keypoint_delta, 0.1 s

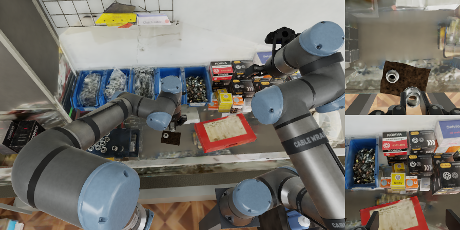R 319 554 523, -1 88 47, 100 0 2, 87. L -6 863 488, 1 100 0, 100 -1 6, 22. Camera 964, -1 84 54, 100 1 0

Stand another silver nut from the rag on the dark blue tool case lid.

L493500502478500499521500502
